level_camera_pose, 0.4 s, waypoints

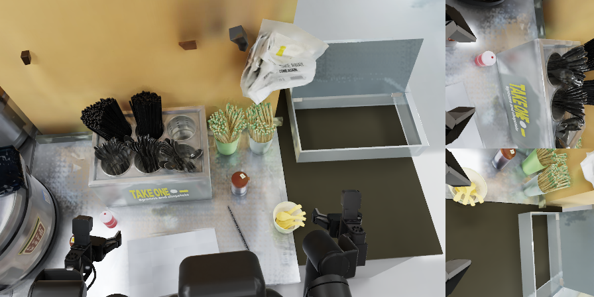R 321 1163 372, -2 73 68, 100 3 0, 102. L -386 1197 321, 9 70 70, 99 0 -13, 96. Camera 1388, -1 89 45, 100 1 0
R580791343498573568600503500102 L403799330509570570599500487096

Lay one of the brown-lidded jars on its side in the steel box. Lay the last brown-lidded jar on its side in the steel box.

R553804362469558575595516527102 L376812319510581558598500483090
